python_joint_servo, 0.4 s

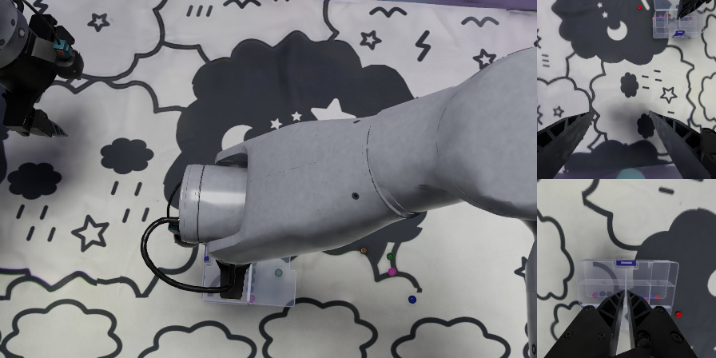R joints 4 -90 -47 -93 98 43 -3, 300 33 36, 0 0 -100, 100 -7 0, 2. L joints -18 -55 59 -70 -51 -1 -52, 475 254 138, -2 -19 -98, -99 12 -1, 78. Camera 154 4 865, 29 -1 -96, 0 -100 1
right.servo_j([0.075, -1.567, -0.822, -1.621, 1.703, 0.743, -0.048])
right.gripper.move(0.002)
left.servo_j([-0.306, -0.967, 1.030, -1.221, -0.891, -0.016, -0.914])
left.gripper.move(0.078)

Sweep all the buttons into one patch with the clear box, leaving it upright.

right.servo_j([0.213, -1.519, -0.976, -1.826, 1.420, 0.583, 0.088])
right.gripper.move(0.000)
